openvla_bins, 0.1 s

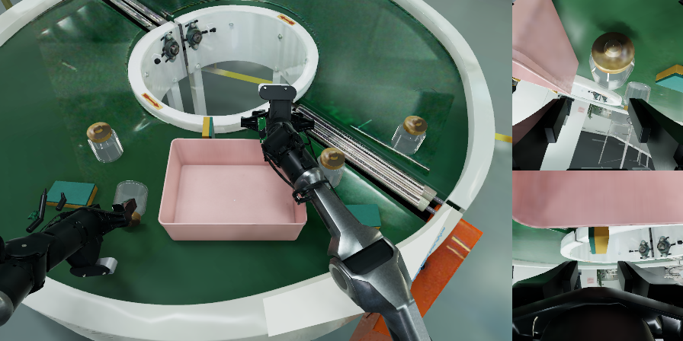R 47 -138 874, -1 -39 92, -100 -3 -3, 49. L -291 73 732, 19 -28 94, -96 15 24, 71. Camera 756, 2 -58 -81

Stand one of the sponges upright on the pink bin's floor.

128 131 134 127 128 128 174 128 128 128 128 128 128 255
